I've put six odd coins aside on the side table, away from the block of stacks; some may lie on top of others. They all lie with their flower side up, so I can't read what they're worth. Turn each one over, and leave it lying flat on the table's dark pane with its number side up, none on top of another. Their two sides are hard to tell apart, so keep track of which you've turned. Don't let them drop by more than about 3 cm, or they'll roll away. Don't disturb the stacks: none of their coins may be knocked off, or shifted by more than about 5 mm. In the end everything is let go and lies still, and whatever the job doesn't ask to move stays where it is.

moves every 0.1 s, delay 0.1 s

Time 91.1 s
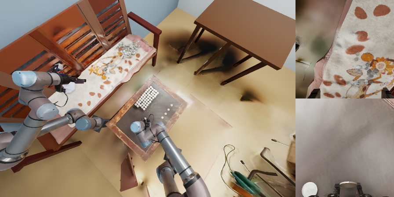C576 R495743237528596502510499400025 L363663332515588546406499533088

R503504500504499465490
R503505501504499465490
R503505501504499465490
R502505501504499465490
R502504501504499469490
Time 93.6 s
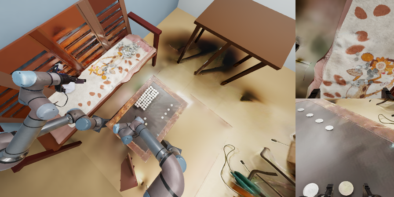C576 R492742236572569507510500400045 L363663332515588546406499533088

R498484499499500503500
R498480499499500504500
R497477500499500504500
R497476500499500504500
R495476500500500504540
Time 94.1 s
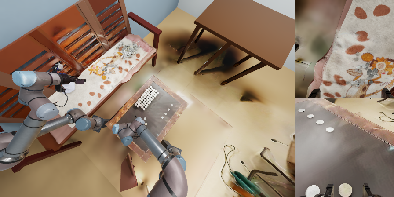C576 R491737236569572507510500401045 L363663332515588546406499533088

R494477500500500504540
R492477500500500504540
R491477499499500503540
R491477499499500503533
R490477499499500503519
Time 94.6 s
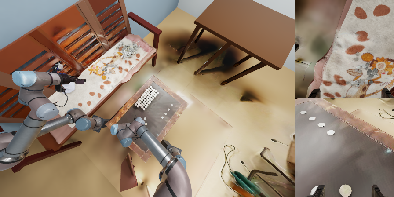C576 R490730236566575507510500401076 L363663332515588546406499533088

R492481499500500503505
R491481499500500503500
R489482499500500503500
R488481499500500503500
R487480499499500503500
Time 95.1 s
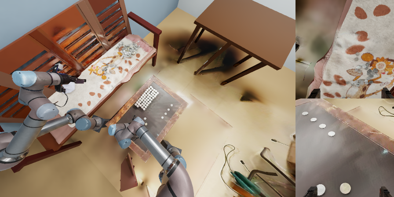C576 R487724236564577507510500401088 L363663332515588546406499533088

R486480498499500503500
R486480498499500503500
R485480498500500503500
R488484499
R487484499500500503500
